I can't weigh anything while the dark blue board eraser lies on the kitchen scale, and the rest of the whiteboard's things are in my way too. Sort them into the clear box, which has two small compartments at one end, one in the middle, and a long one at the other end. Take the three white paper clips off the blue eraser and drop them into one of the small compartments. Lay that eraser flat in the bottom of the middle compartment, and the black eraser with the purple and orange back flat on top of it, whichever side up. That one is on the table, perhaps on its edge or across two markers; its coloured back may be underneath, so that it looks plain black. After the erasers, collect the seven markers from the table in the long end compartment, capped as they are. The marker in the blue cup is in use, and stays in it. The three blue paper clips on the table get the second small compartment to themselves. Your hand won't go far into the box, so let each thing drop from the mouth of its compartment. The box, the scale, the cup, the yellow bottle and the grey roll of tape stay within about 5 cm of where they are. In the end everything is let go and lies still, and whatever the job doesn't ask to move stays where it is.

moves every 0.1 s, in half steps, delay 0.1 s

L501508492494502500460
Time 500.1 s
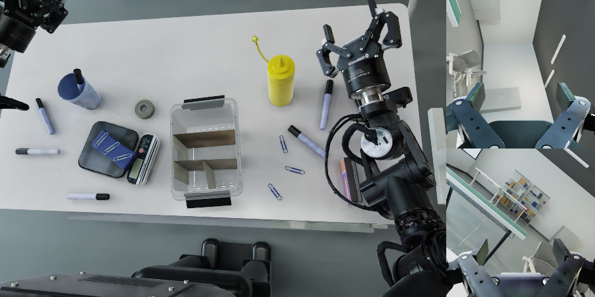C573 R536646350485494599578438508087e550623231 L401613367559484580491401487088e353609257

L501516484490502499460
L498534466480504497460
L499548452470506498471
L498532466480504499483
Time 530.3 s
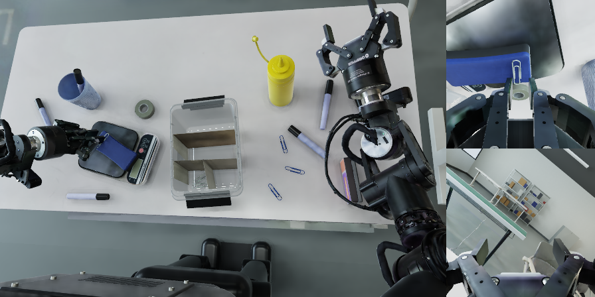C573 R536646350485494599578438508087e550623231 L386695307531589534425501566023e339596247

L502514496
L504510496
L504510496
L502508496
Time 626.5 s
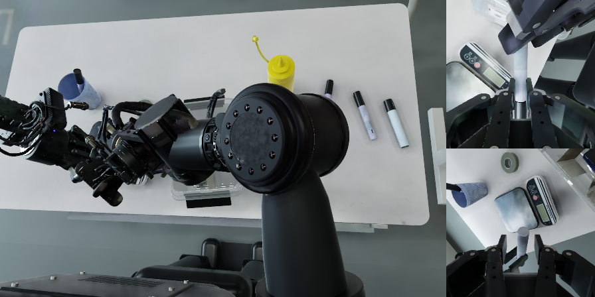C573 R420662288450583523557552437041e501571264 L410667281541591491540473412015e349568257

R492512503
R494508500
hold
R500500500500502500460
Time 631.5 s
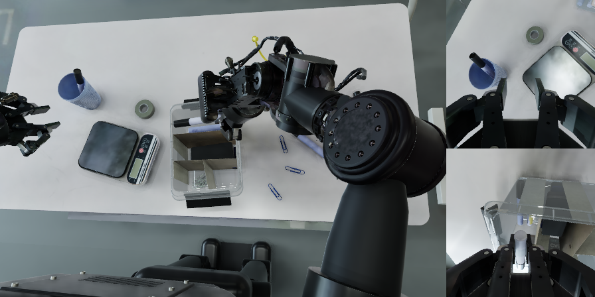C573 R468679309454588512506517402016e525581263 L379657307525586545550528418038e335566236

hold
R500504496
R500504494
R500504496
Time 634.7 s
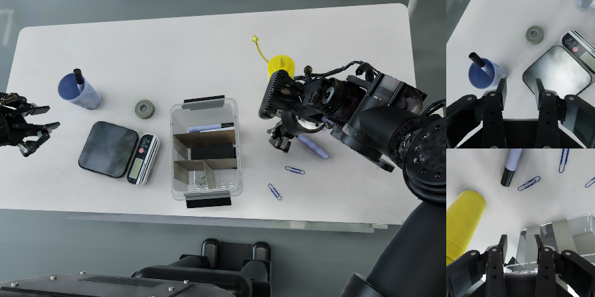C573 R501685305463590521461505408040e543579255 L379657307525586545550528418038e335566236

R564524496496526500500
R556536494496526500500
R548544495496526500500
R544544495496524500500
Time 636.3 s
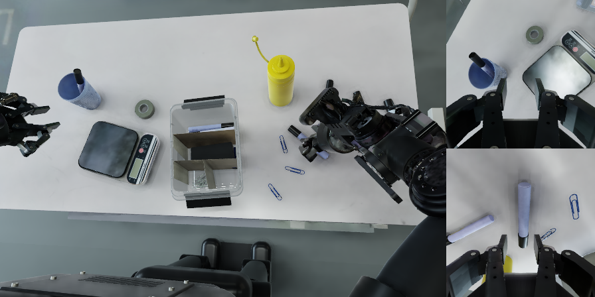C573 R520704303471591528432500427040e547592252 L379657307525586545550528418038e335566236

hold
hold
hold
hold
hold
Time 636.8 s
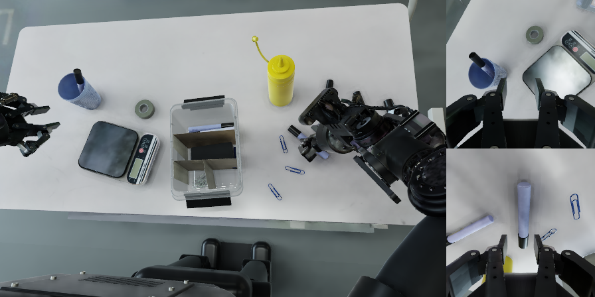C573 R520704303471591528431500427040e547593252 L379657307525586545550528418038e335566236

hold
R500506498
R500512498
R500512496
R498512496
R500512496
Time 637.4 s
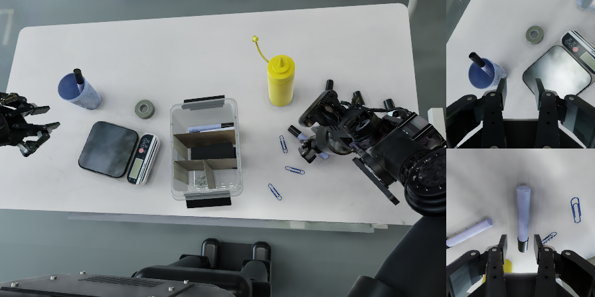C573 R520706303471591528431500427040e547595252 L379657307525586545550528418038e335566236

R500514496
R500514496
R498514496
R498514496
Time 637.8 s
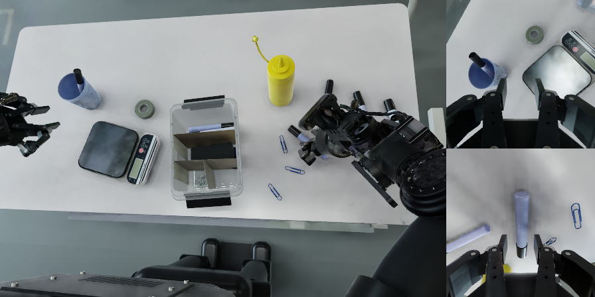C573 R520709302471591528431500427040e546597252 L379657307525586545550528418038e335566236

R500514496
R500514496
R500512496
R498506496
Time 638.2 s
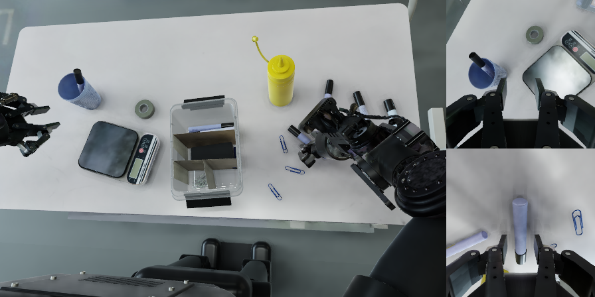C573 R520711301471591528431500427040e546599252 L379657307525586545550528418038e335566236

hold
R498500500500500502460
R498500500500500502460
R500500500500500500472
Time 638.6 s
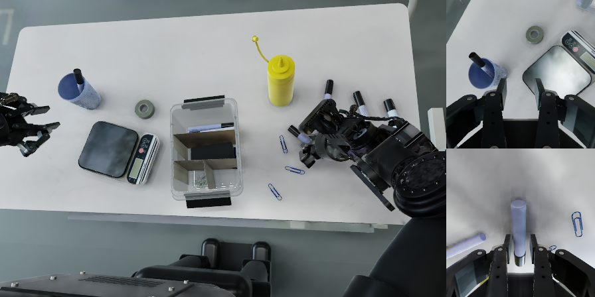C573 R520712301471591528431500428016e545599252 L379657307525586545550528418038e335566236

R498500500500498500485
R498500500500498500485
R500500500500500500485
hold
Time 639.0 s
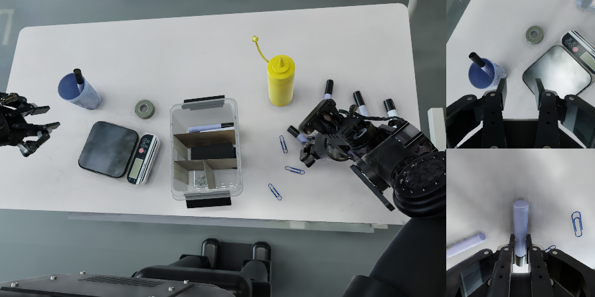C573 R520712301470591528431500427016e546598252 L379657307525586545550528418038e335566236

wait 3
R500490500
R498480500
R490452505500494500490
R480432505502488498490
R463410513504480498490
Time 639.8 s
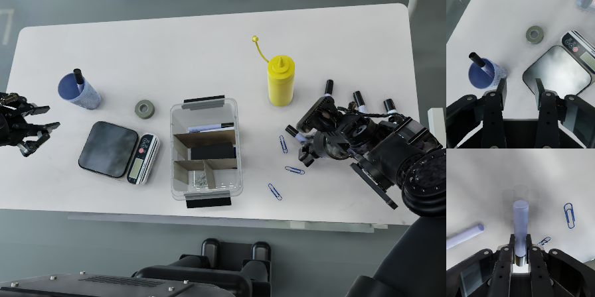C573 R517704301469591527434500424016e547592252 L379657307525586545550528418038e335566236

R451402513506474496490
R445396516508472497490
R445396514506472498490
R443404514506472498490
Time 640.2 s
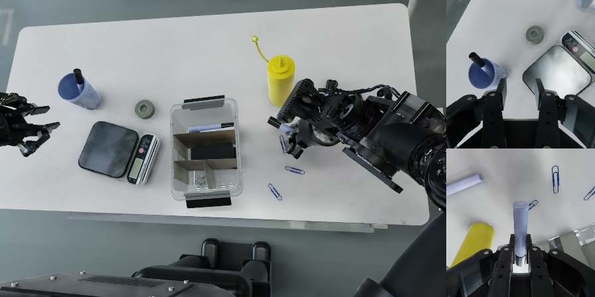C573 R506685302467591523450503414016e546578253 L379657307525586545550528418038e335566236

R437410516508470497490
R429440515506474498490
R425464515506476500490
R432480509504480500490
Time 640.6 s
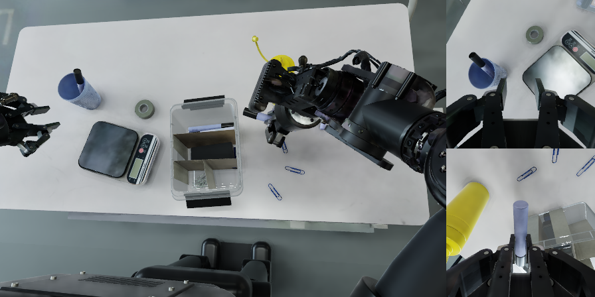C573 R493672304464591520467507406016e541570254 L379657307525586545550528418038e335566236

R433488513506482500490
R427496513506482498490
R423498511504480498490
R451498509502486500490
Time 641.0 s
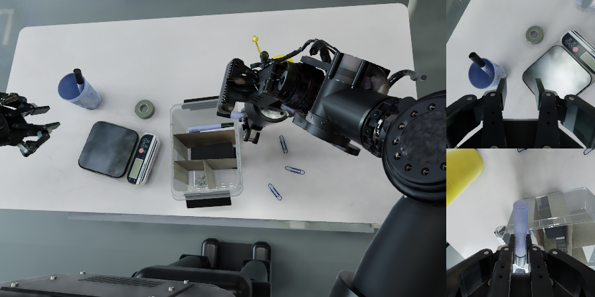C573 R480671307462591518479511403016e533571259 L379657307525586545550528418038e335566236

R453498509504488500490
R441500510504484500490
R422500509504480500490
R450500507504488500490
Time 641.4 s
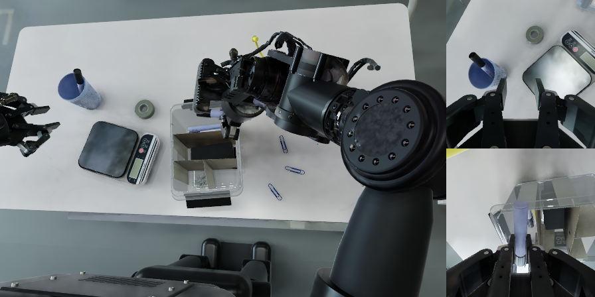C573 R469671309461591517489513401016e525573262 L379657307525586545550528418038e335566236

R454510505504488500490
R454520507504484500490
R450522503502482502490
R470514502502490500490
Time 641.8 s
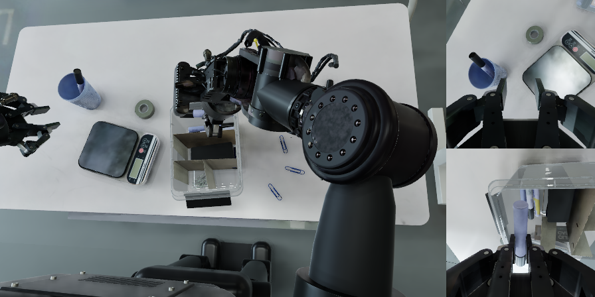C573 R460673310459590515499516401016e519576264 L379657307525586545550528418038e335566236

R486518501502494500490
R492524501
R494526500500496500490
R496522500
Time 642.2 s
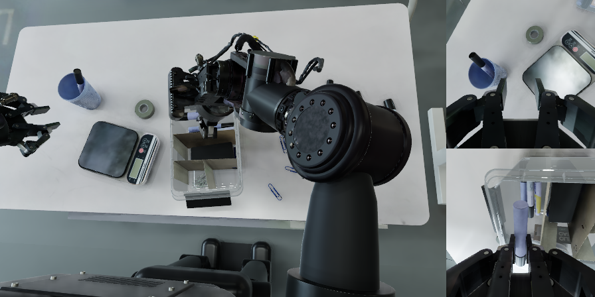C573 R457677310459590514502517401016e516579265 L379657307525586545550528418038e335566236

R498520498500496500490
R498518498
R498516498
R500516498
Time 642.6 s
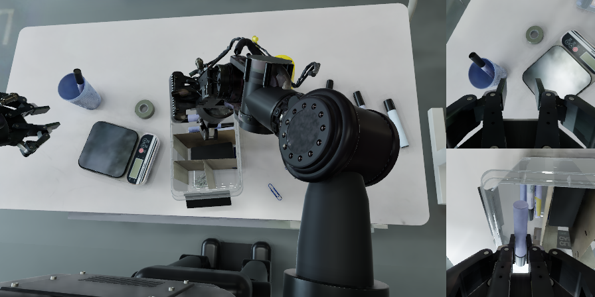C573 R457680310458590514504517402016e514582265 L379657307525586545550528418038e335566236

R500514498
R502508500
R500504502
hold
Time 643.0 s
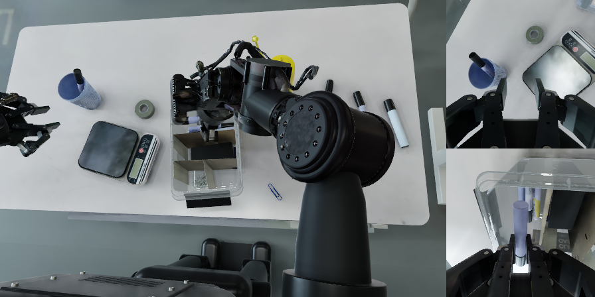C573 R457682310458590514504517401016e514583265 L379657307525586545550528418038e335566236

hold
hold
hold
R500502498500498500515
R500500498500500500515
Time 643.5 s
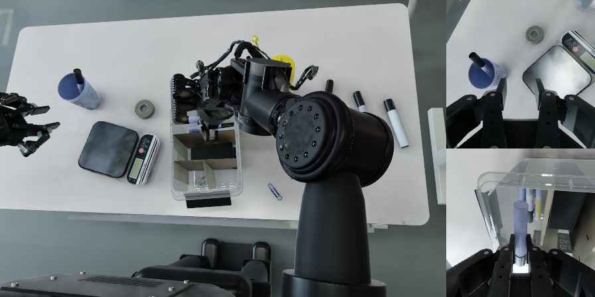C573 R457682310458590514504517402017e514584265 L379657307525586545550528418038e335566236

R502500500500500500513
hold
hold
hold
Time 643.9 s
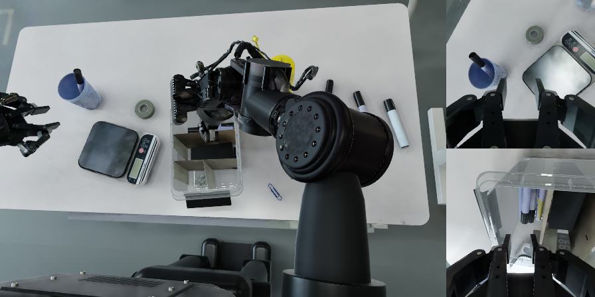C573 R457682310458590514504517402029e514584265 L379657307525586545550528418038e335566236

hold
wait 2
R502490500
R504482500
R516464503498508498500
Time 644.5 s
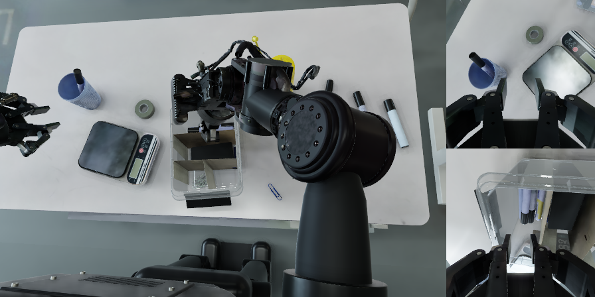C573 R457681310458590514505517402029e515582265 L379657307525586545550528418038e335566236

R526452504496516498500
R541444511496526498509
R553446516494534496509
R559446518494536496507
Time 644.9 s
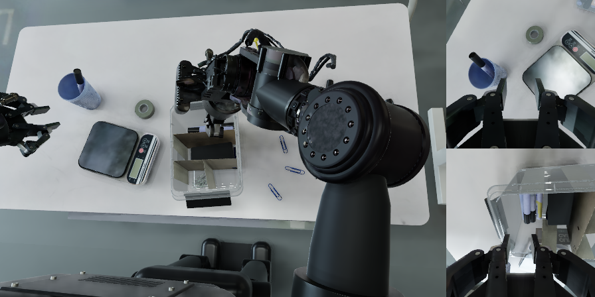C573 R466672311464592516487512402036e520574263 L379657307525586545550528418038e335566236

R559446518494536496500
R561448518494538496500
R561448518496538498500
R563460518496538498500
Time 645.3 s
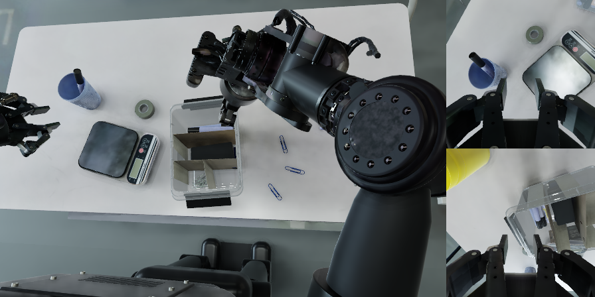C573 R479662314471594520462508408038e527568260 L379657307525586545550528418038e335566236

R565470518496538498500
R539484511498522500500
R541490513500520500500
R557496514498530498500
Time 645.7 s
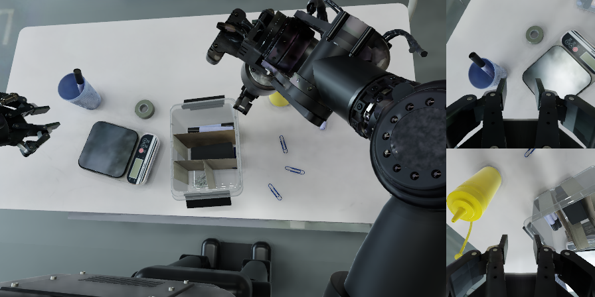C573 R489658317476594523444506417038e532565257 L379657307525586545550528418038e335566236

R549498511498524498500
R549500511498524500500
R561500514498532500500
R551502513500524500500
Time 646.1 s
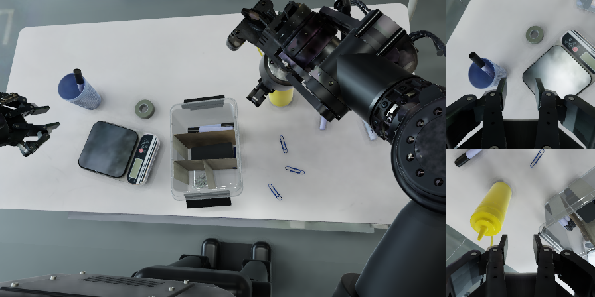C573 R501658319481595526428505430038e536565256 L379657307525586545550528418038e335566236

R545514509500524500500
R553524510500534500500
R555544510498538500500
R545556509500538500500
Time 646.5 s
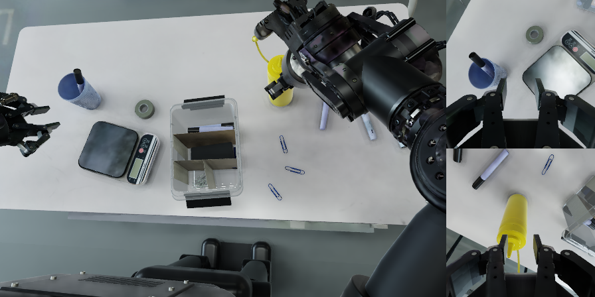C573 R511662322487595530415505447038e539568255 L379657307525586545550528418038e335566236

R524542502500524500500
R518542501500522502500
R525552508502530502500
R522546501500522500500
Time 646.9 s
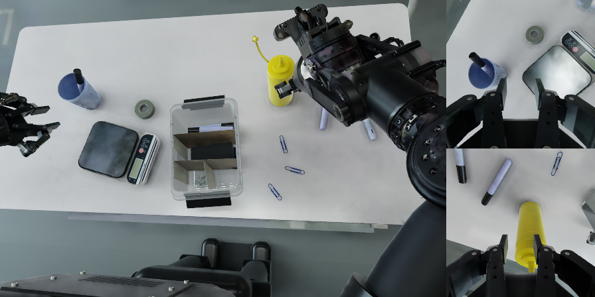C573 R517672323494594533406505467038e540575256 L379657307525586545550528418038e335566236

R518546501500522502500
R527554508504530504500
R522546503500522502500
R520548501500522502500
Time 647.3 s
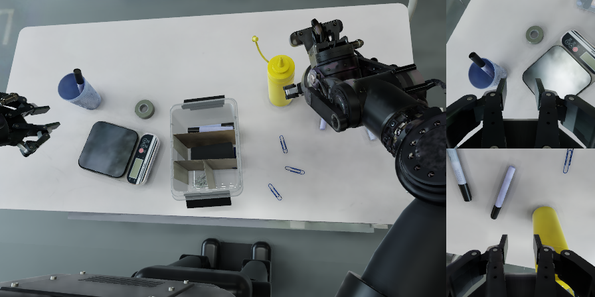C573 R522681324498594534402504482038e540582257 L379657307525586545550528418038e335566236

R524554506504530504500
R520546499502522502500
R520544501502522502500
R520546507504526504500
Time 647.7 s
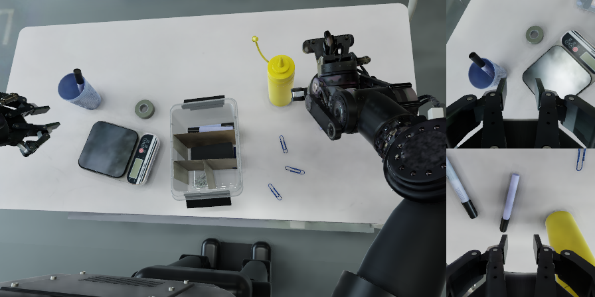C573 R527689325503593538400503500038e539589257 L379657307525586545550528418038e335566236

R522548501502524502500
R514540501502516502500
R508532501502512502500
R506526500502512502500
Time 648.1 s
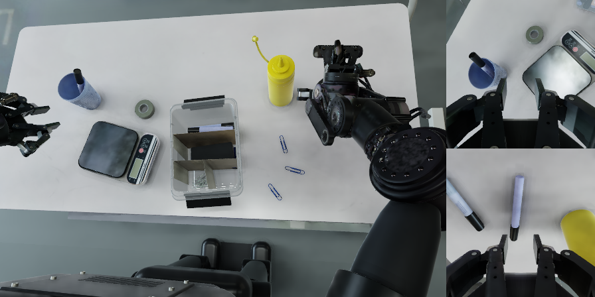C573 R532698326507592539401502514038e538596257 L379657307525586545550528418038e335566236

R504522502502510502500
R504518502502508502500
R500516500500506502500
R498514500500504502500
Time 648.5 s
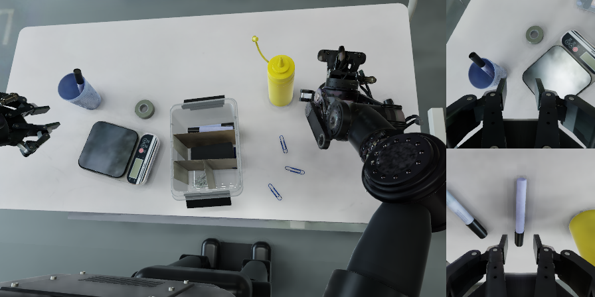C573 R533701326509591540402501520038e537599257 L379657307525586545550528418038e335566236

R498516500500504502500
R498516500
R496510500
R496504500
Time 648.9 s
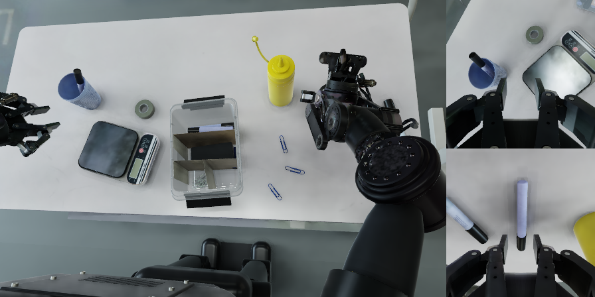C573 R534703326509591540402501522038e536601257 L379657307525586545550528418038e335566236

R496502498
R494502498
R494502498
hold
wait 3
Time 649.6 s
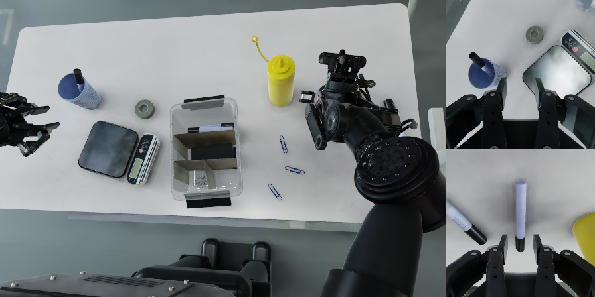C573 R533704326509591540402500521038e535602257 L379657307525586545550528418038e335566236

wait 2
R500506500
R500512500
R500512500
R500512500
R502514500500502500500
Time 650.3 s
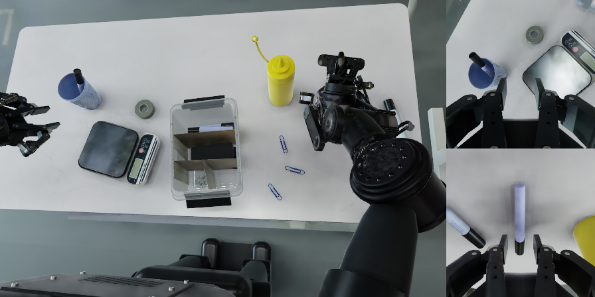C573 R533706326509591540402500522038e534604257 L379657307525586545550528418038e335566236

R502516500
R500516500
R498514500
R500514500
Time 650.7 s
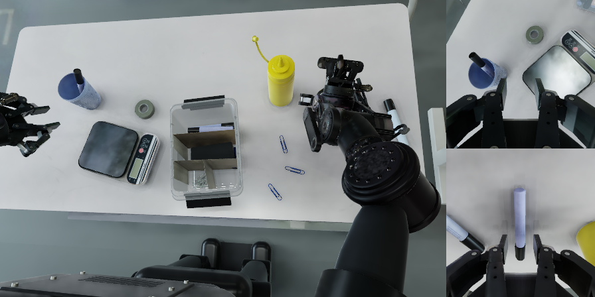C573 R533709326509591540403500523038e532607257 L379657307525586545550528418038e335566236

R500514500
R500514500
R500512498
R502506498
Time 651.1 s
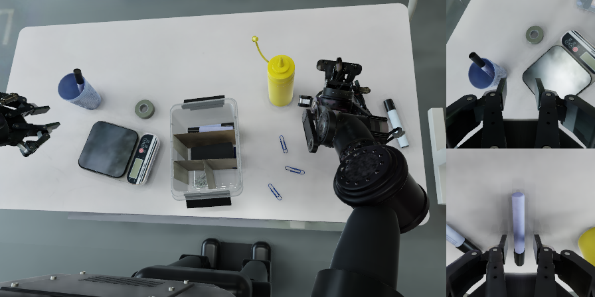C573 R533711326509591539403500523038e531609257 L379657307525586545550528418038e335566236

hold
R502500502502498500462
R502500502502498500462
R504500500500500500474
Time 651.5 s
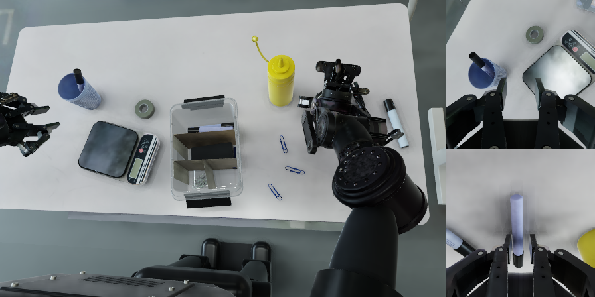C573 R533712326509591540402499522014e531609256 L379657307525586545550528418038e335566236

R504500500500500500487
R502500500500500500487
R502500500500500500487
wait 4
R500488500
R500478500
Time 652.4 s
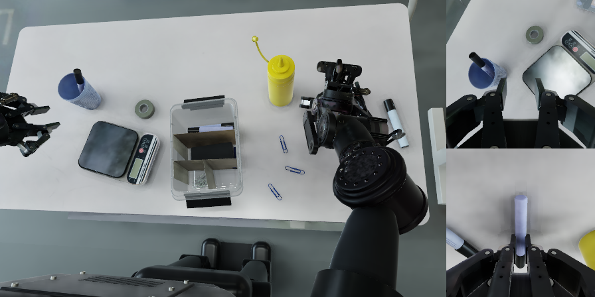C573 R533711326509592539402500522014e532607256 L379657307525586545550528418038e335566236

R498444504500490498490
R498418506498482498490
R503392508496472496490
R503382508494466496490
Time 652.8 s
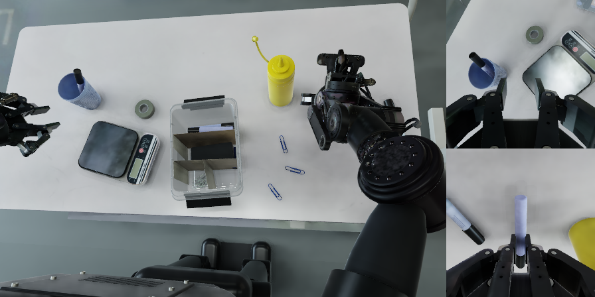C573 R533698325505593537401502510014e538596256 L379657307525586545550528418038e335566236

R499376510496462496490
R501376508498462496490
R498376506498462496490
R501376508498462498490
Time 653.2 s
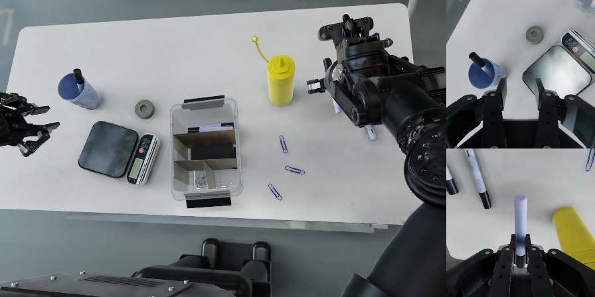C573 R533675325498594533402504482014e543579254 L379657307525586545550528418038e335566236

R499376508500460498490
R501376508500462498490
R480394503500462498490
R464414500502462498490
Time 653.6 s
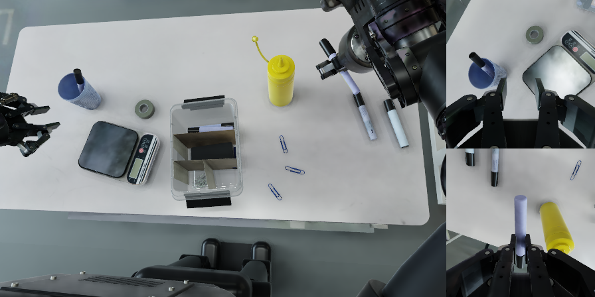C573 R532652325490595530411505455014e544566251 L379657307525586545550528418038e335566236

R441450492502466500490
R427476489502470500490
R423492483500472500490e476476504
R423494485502472502490e476478506
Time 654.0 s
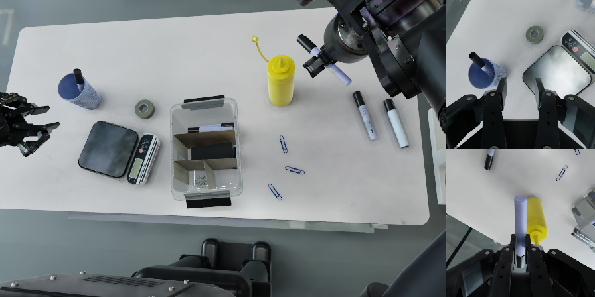C573 R519646322484595527423505437014e541560250 L379657307525586545550528418038e335566236

R425496485502472500490
R423496483502472500490
R447496490502482500490
R445496492502482500490
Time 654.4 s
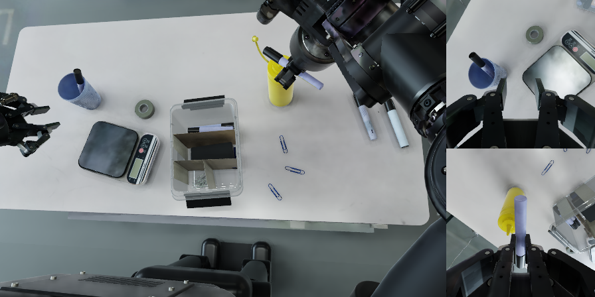C573 R507646319479595525434505425014e537558252 L379657307525586545550528418038e335566236

R435498488502478500490
R419496483502472502490
R447496490502482502490
R445500490504482502490
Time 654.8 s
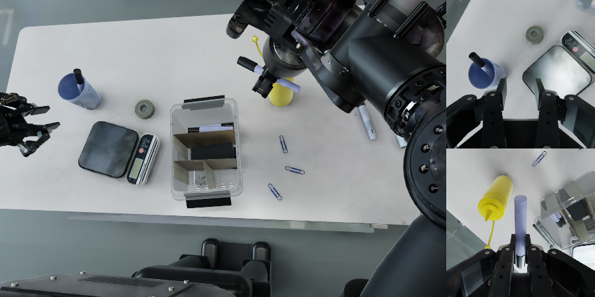C573 R495646317475594523445506416014e533557253 L379657307525586545550528418038e335566236

R435504486504476502490
R421506481504470502490
R427520485504472502490
R431536485504472502490
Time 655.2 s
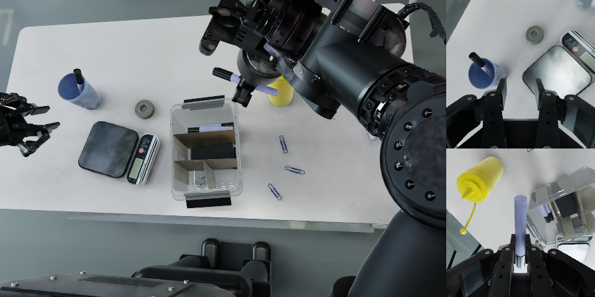C573 R483648314471593521461508408014e529558255 L379657307525586545550528418038e335566236

R439544484504472502490
R443548484504472502490
R445554486504474502490
R447556486504474504490
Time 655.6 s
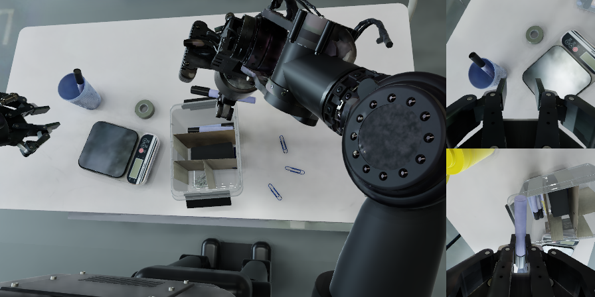C573 R472658312466592518479511403014e525563259 L379657307525586545550528418038e335566236

R463536490504484504490
R465538490504484502490
R457544491506480502490
R453550487504478502490
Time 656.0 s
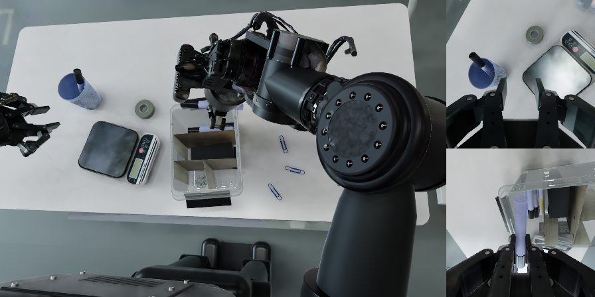C573 R464666310462591517492514401014e521569262 L379657307525586545550528418038e335566236

R467538490502484502490
R477532492502490502490
R482530493502492502490
R484528495502492502490
